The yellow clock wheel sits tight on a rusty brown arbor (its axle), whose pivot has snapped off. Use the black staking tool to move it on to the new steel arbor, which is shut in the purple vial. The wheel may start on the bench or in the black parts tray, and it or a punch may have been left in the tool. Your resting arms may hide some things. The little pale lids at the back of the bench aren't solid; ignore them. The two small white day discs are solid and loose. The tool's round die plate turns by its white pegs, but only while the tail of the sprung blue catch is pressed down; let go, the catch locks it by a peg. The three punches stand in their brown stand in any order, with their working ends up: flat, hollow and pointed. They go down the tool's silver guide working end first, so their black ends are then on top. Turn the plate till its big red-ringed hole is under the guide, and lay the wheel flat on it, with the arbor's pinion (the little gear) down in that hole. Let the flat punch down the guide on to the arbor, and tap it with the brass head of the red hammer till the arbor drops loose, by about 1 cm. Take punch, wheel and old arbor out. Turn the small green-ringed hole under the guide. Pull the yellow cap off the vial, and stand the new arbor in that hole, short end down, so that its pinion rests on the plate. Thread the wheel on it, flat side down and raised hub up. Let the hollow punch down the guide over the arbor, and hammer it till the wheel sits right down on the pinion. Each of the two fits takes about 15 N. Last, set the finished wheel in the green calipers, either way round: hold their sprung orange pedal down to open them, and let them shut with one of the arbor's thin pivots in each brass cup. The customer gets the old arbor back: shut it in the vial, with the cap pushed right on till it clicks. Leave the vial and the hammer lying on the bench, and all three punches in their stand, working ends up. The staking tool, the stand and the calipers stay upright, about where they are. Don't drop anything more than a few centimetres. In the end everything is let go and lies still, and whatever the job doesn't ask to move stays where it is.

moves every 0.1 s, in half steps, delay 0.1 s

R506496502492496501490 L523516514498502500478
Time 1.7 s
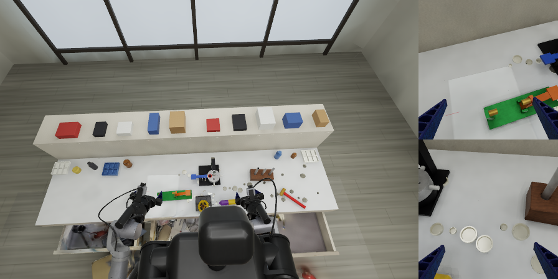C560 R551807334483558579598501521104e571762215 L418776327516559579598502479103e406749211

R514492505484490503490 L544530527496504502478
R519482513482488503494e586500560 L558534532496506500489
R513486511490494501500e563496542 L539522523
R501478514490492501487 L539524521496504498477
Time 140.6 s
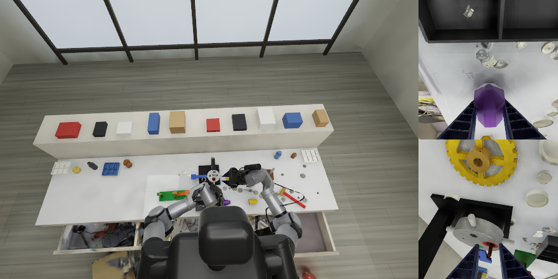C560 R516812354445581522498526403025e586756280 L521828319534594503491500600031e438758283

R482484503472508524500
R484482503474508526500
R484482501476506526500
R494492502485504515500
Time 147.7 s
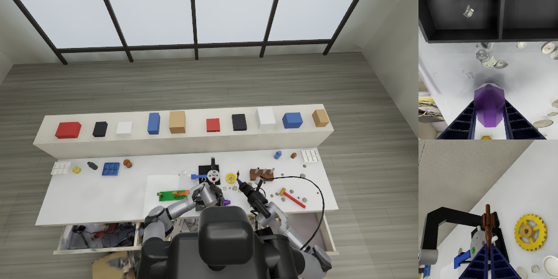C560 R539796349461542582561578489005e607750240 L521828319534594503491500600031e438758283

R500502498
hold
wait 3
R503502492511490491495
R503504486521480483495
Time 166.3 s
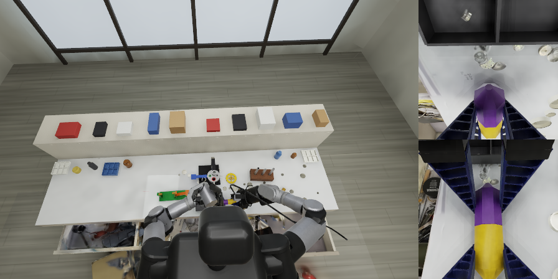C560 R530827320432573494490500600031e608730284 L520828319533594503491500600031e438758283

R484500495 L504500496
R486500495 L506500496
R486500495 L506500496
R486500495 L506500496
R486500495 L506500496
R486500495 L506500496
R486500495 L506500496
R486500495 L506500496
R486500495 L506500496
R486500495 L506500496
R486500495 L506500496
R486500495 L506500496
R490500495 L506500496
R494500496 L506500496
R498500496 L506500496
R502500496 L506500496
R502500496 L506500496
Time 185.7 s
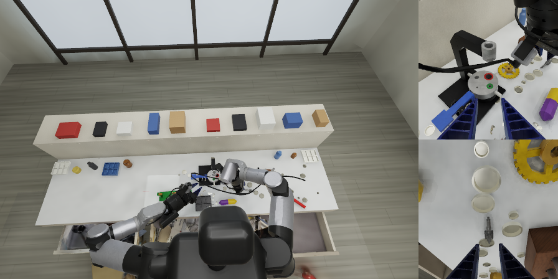C560 R551816341533594495516500599025e570717314 L484784336567538564569500428030e385729259

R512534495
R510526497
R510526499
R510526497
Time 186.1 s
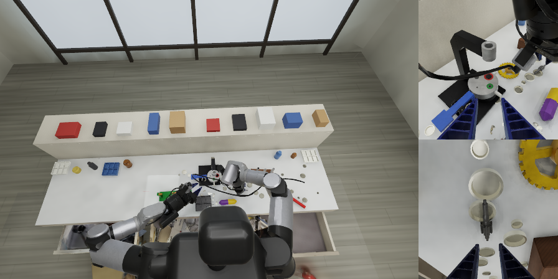C560 R553822340533594495516500599025e569720313 L484784336567538564569500428030e385729259

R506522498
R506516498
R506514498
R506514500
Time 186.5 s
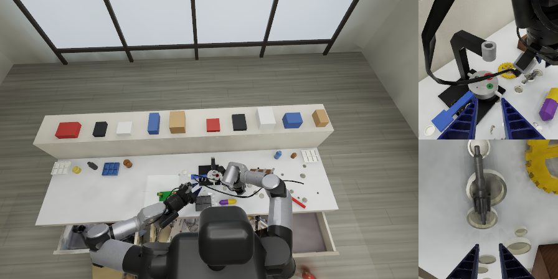C560 R555826340533594495516500599025e569722312 L484784336567538564569500428030e385729259

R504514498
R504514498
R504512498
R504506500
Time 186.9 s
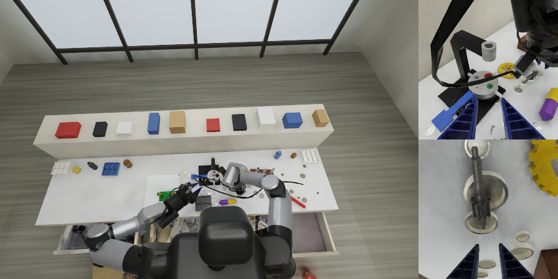C560 R555828340533594495516500599025e569723312 L484784336567538564569500428030e385729259

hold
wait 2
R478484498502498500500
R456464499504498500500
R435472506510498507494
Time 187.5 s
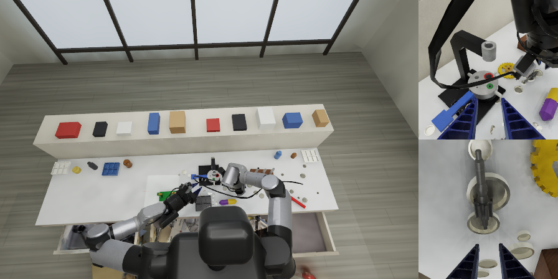C560 R553826340533594496516499599025e568723312 L484784336567538564569500428030e385729259

R431490507515498509494
R437498506516498507500
R464498503508498505500
R474502504506498504500
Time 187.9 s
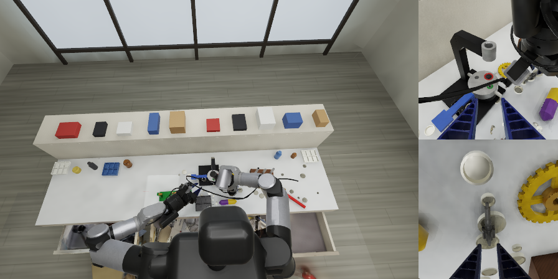C560 R541824340529596504516491598020e564721313 L484784336567538564569500428030e385729259

R469504508508498505500
R466506504506498504500
R474504504
R479502507504500502500
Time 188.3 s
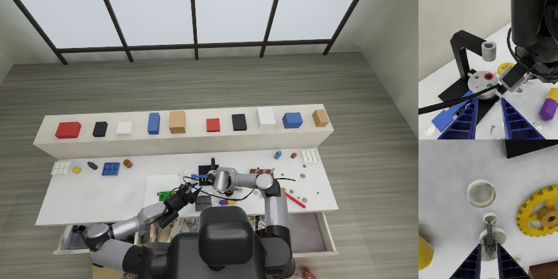C560 R535825341526596508515488598020e562722313 L484784336567538564569500428030e385729259

R488500505e498510498
R494504504e500512496
R498510498
R498512502
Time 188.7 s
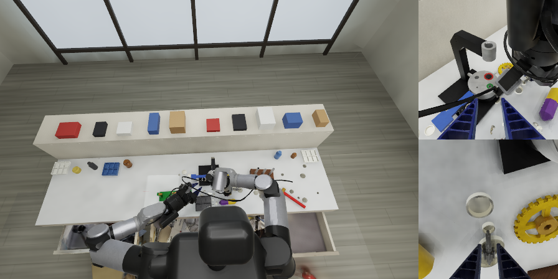C560 R533826342525596510515486598020e561724313 L484784336567538564569500428030e385729259

R498512502
R498512500
R500510502
R500506500
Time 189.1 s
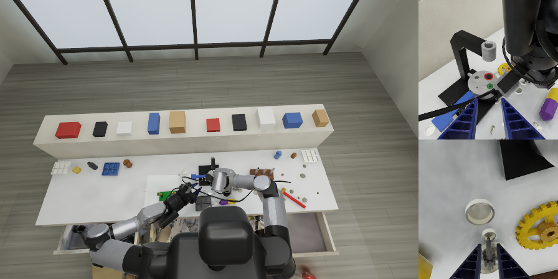C560 R533828342525596510515486598020e560725312 L484784336567538564569500428030e385729259

hold
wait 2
R500502500500500500493
R500504500500500500493
R500502500500500500483
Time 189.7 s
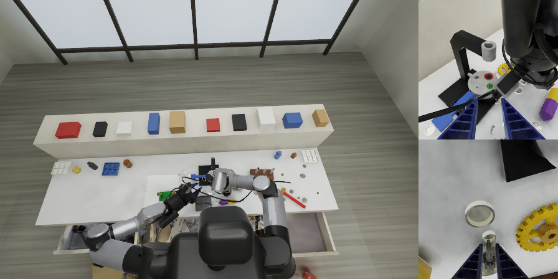C560 R533829342525596510515486598015e559726312 L484784336567538564569500428030e385729259

R502502500500500500486
R502500500500500500495
R502500500500500500495
R502500500500500500495
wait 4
R517476491
R535450484
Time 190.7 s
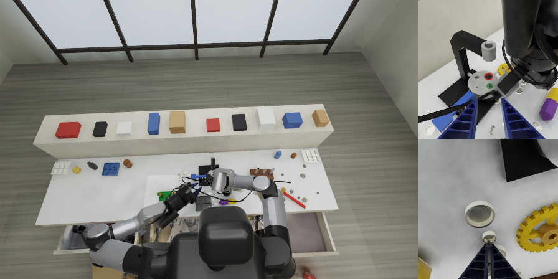C560 R534828342525596510515486598005e561725312 L484784336567538564569500428030e385729259

R528450494507500509495
R512466499515500519495
R498478502518498527495
R488484503518500531495
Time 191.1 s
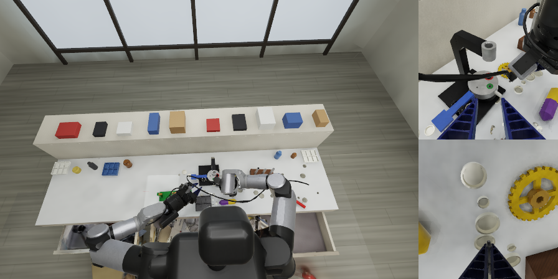C560 R539820341517597517517480596005e575718312 L484784336567538564569500428030e385729259

R484488503516502533495
R484488505516502533495
R486488505516504533495
R484488503514504533495e563512458
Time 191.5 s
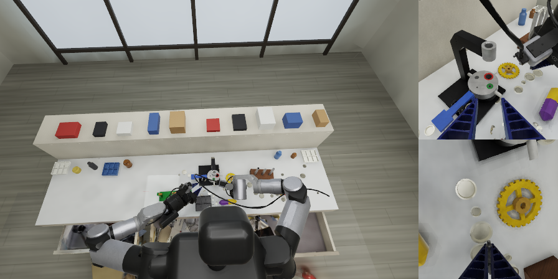C560 R536818343493595530524472593005e590716306 L484784336567538564569500428030e385729259

R482490503512506533495e557518456
R480490503512508535495
R480490503512508533495
R480490503512510533495
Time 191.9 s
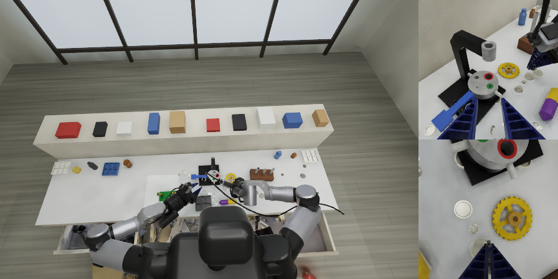C560 R533816344472587540536471589005e602719297 L484784336567538564569500428030e385729259

R478488504512512535495
R478490502510512533495
R474488502510514533495
R472486504510516533495
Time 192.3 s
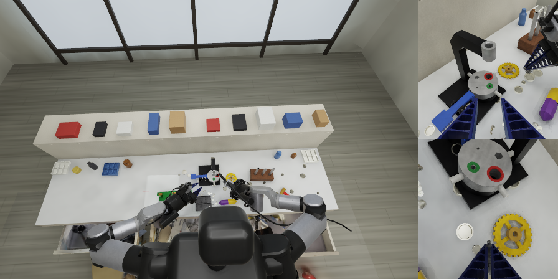C560 R528813345456574550550474583005e608725288 L484784336567538564569500428030e385729259

R470484502508516531495
R468482504510516531495
R466476504512518533495
R468478504510518533495
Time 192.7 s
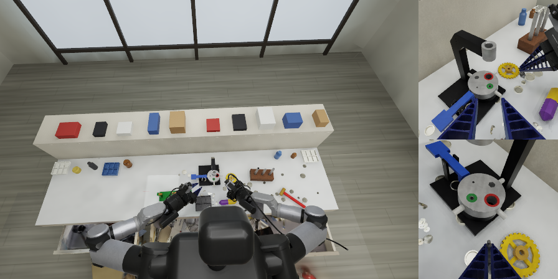C560 R521809346447558562564481574005e610736277 L484784336567538564569500428030e385729259

R466474506510518531495
R465472508510520529495
R463466507512520531495
R465464510514518531495e440574412
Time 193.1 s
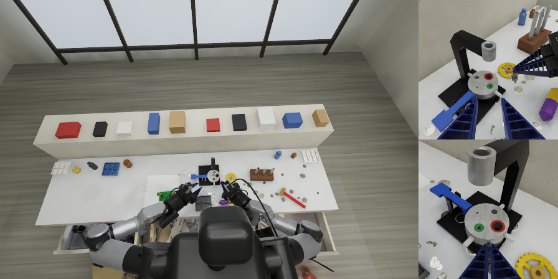C560 R513803347444540573576491564005e604750263 L484784336567538564569500428030e385729259

R469472516512514525495
R477480520509512519495
R481486519505508512495
R487498519502504504495
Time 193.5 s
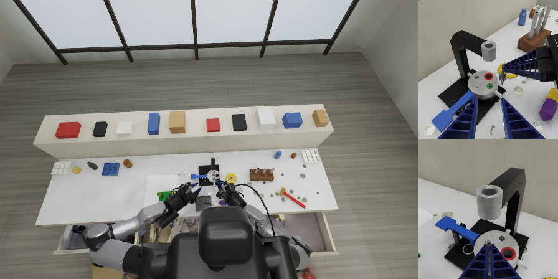C560 R506797350445524580582499557005e593761251 L484784336567538564569500428030e385729259

R490502521
R491500519
R491502515
R493502516
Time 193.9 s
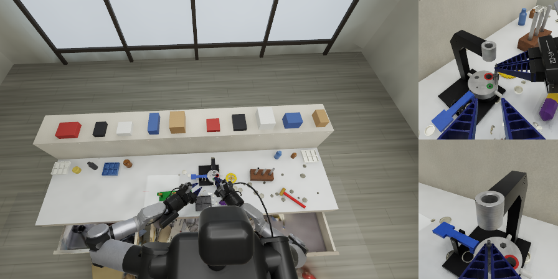C560 R504798353446523581583499556005e590763252 L484784336567538564569500428030e385729259

R493500514
R491500511
R491500511
R493500512
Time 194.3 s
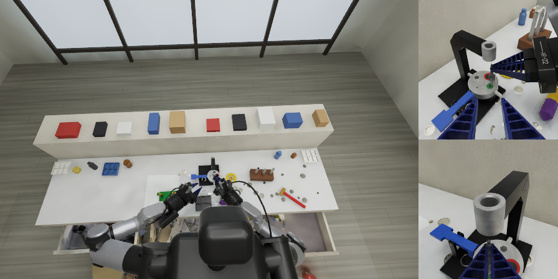C560 R503799355446523581583499556005e589763254 L484784336567538564569500428030e385729259

R495498508
R498498504
R498498504
R498496504
R498496504
R498496502
R500498502
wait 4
R502502500498500502495
R502506500
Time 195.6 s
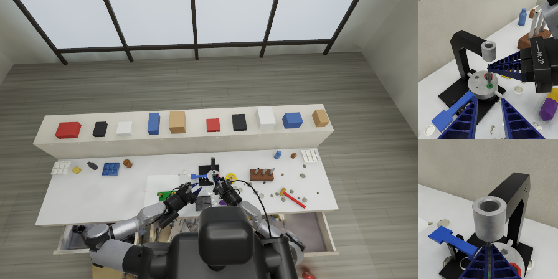C560 R502799356446523581583500556005e588764255 L484784336567538564569500428030e385729259

R504508500
R504510500498500502495
R502508498
R500504498
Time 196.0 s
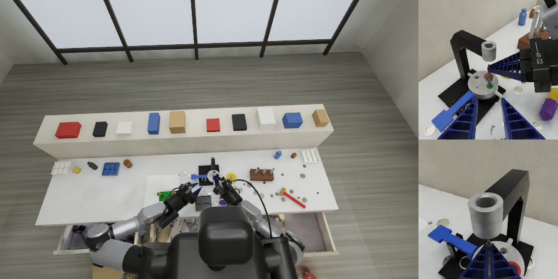C560 R502800356446523581583501556005e588764255 L484784336567538564569500428030e385729259

hold
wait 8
R500506498
R502512498
R504516502
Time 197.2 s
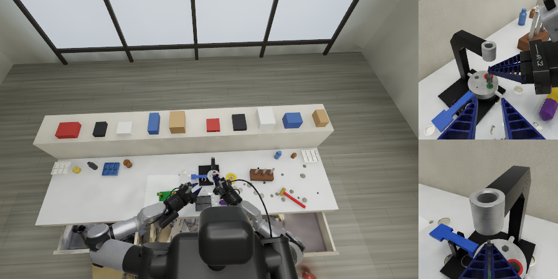C560 R502801355445524580583502556005e587764255 L484784336567538564569500428030e385729259

R504516502
R502512500
R502510500
R502512500
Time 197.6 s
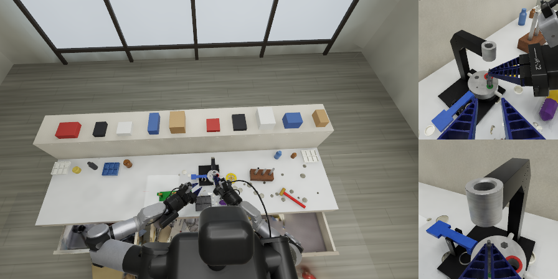C560 R502803356446524581583502556005e586765253 L484784336567538564569500428030e385729259

R500512500
R500514500
R500508500
hold
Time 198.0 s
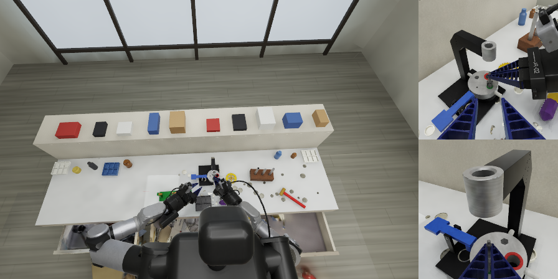C560 R502805356446524581583502556005e584765253 L484784336567538564569500428030e385729259

hold
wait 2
R500500500500500500521
R500500500500500500521
R502500500500500500515
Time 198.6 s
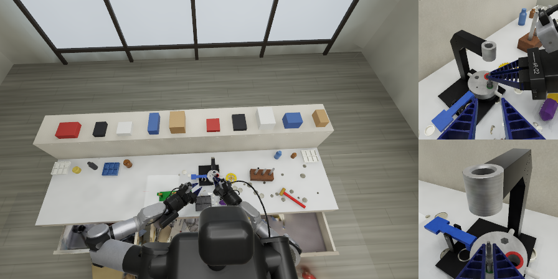C560 R502806356446524581583502556016e584766252 L484784336567538564569500428030e385729259

hold
hold
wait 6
R516494475
R531488452
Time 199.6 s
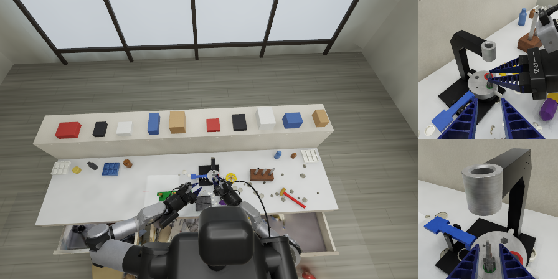C560 R503805355446524580583502556025e585765251 L484784336567538564569500428030e385729259

R533488452
R542506477496508498531
R555528494492516495531
R560536500490520493518
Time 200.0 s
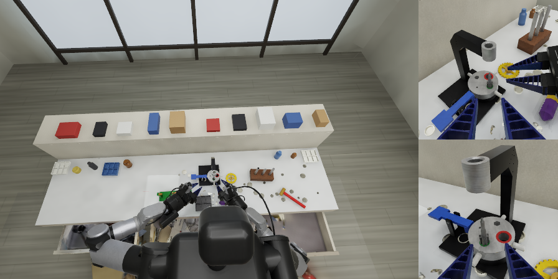C560 R512806348449526582585502552045e589763243 L484784336567538564569500428030e385729259

R558538504490520493535
R556538506490520495532
R554538506490518495519
R534524504492512495500
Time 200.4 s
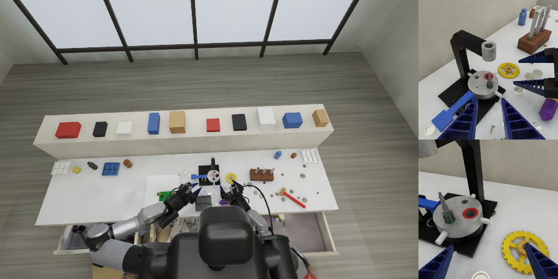C560 R524814349463534586592502539085e589763239 L484784336567538564569500428030e385729259

R526520504494510498511
R524518506496508498510
R526520504496510498506
R522516504496508498500
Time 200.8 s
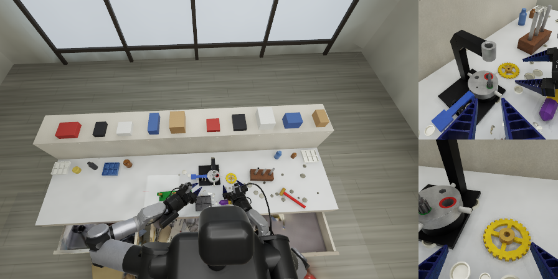C560 R530818350470538587595501532096e588763239 L484784336567538564569500428030e385729259

R516514501496506498500
R514510503498504498500
R510508503498504498500
R510506503
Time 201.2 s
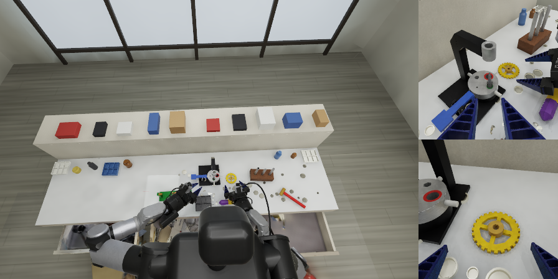C560 R534820350474541588596500528097e587764238 L484784336567538564569500428030e385729259

R508506503498504500500
R508506503e488504495
R508506503498504500500e488504495
R506506500
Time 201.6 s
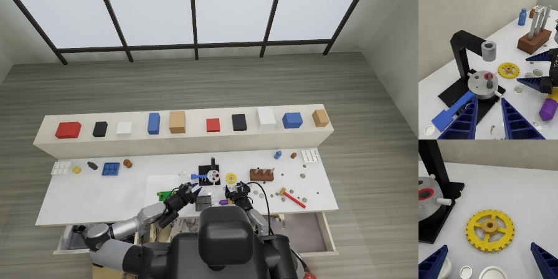C560 R536822350476542588597500526097e586764238 L484784336567538564569500428030e385729259

hold
hold
hold
R493510520
R488518535
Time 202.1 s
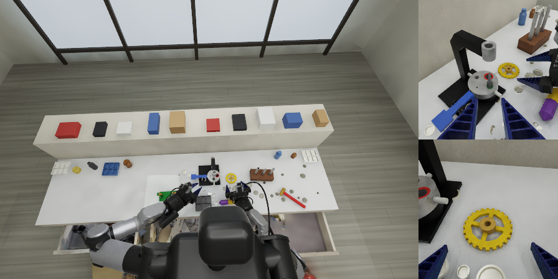C560 R536823351477542588597500525097e586764238 L484784336567538564569500428030e385729259

R488510531
R492510524500500500494
R492510524500500500494
R490508523
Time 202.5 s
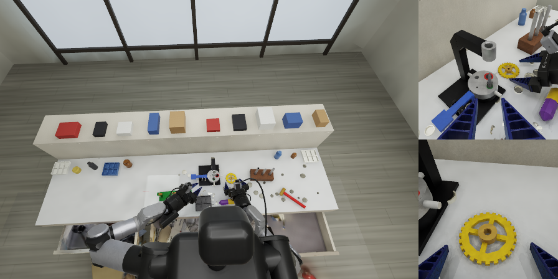C560 R534826356478543588597500525094e583766244 L484784336567538564569500428030e385729259

R493506520
R495504516
R495502514
R495502514
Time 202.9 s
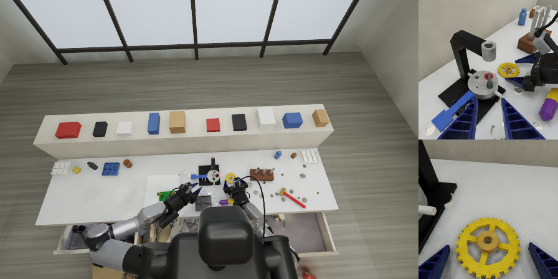C560 R533827360478543588597500525092e581767247 L484784336567538564569500428030e385729259

R495502514
R495502512
R495500510
R495498508
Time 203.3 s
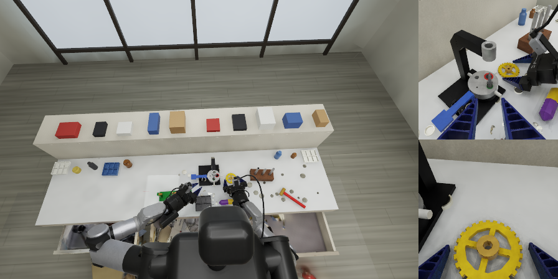C560 R533828362478543588597500525092e579767249 L484784336567538564569500428030e385729259

R496498504
R496498502
R498498502
hold
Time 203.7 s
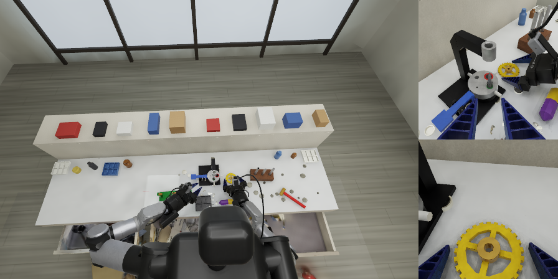C560 R533828362478543588597500525092e579768249 L484784336567538564569500428030e385729259

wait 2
R500498502500500500460
R500498502500500500460
R500500500500500500460
R500500500500500500460
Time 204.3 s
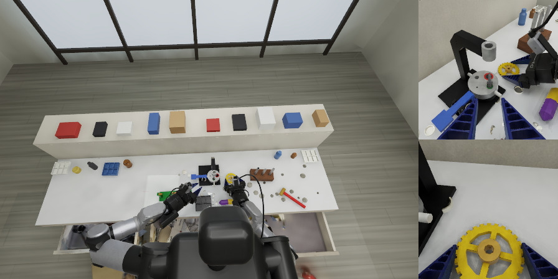C560 R532828362478542588597500525076e579768249 L484784336567538564569500428030e385729259

R500500500500500500460
R500500500500500500460
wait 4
R498466496
R496432494500498500490
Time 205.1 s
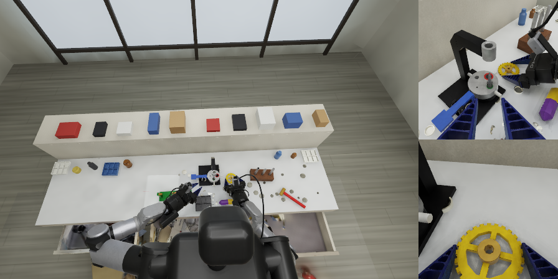C560 R533827362478543588597500524076e580767249 L484784336567538564569500428030e385729259

R472422472506486498490
R449428450508478497490
R440438442504474498490
R435436449502470500490
